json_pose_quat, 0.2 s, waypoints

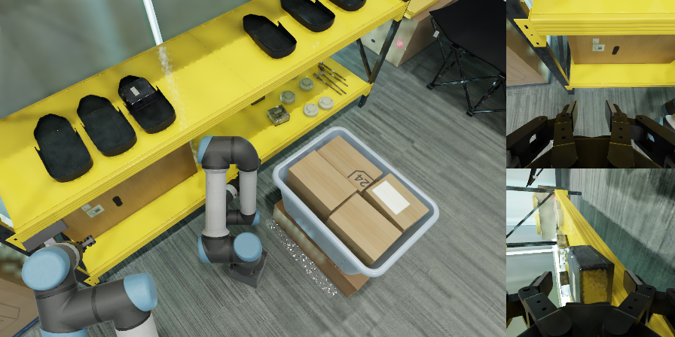R 167 -642 42, -15 -94 -31, 5 30 -95, 85. L 370 72 618, 43 -24 -87, -49 -87 0, 35. Camera -183 142 1503, 19 -48 -86, -93 -38 0
{"right": {"position": [0.167, -0.642, 0.042], "rotation": [0.046, -0.066, -0.806, 0.586], "gripper": 0.085}, "left": {"position": [0.370, 0.072, 0.618], "rotation": [0.064, 0.936, -0.242, 0.249], "gripper": 0.035}}

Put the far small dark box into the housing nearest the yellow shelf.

{"right": {"position": [0.162, -0.671, 0.032], "rotation": [0.046, -0.066, -0.807, 0.585]}, "left": {"position": [0.370, 0.071, 0.618], "rotation": [0.064, 0.936, -0.243, 0.249]}}
